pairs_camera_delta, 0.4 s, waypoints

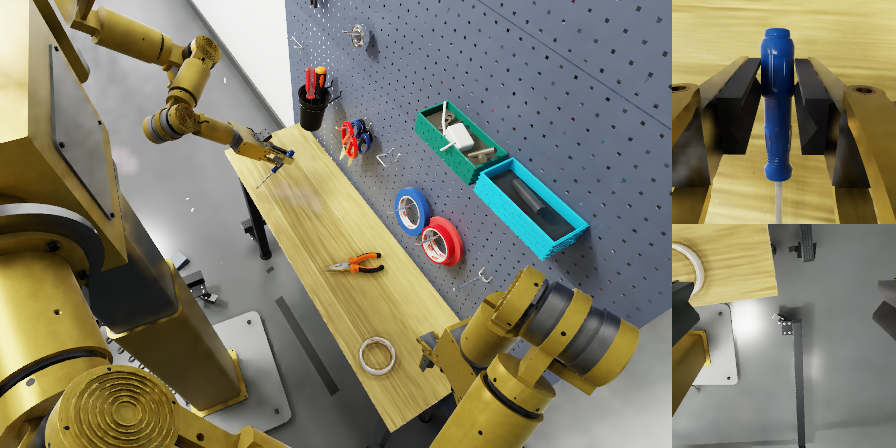R 175 288 710, 0 58 81, 38 75 -54, 91. L -145 -195 1232, 48 8 87, 59 71 -39, 19. Camera 984, 0 -58 -82

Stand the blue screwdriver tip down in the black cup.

R: grip=-1 | L: position x=-1 y=-15 z=-26 rotation rx=+9.6 ry=+7.9 rz=-5.6 grip=-19
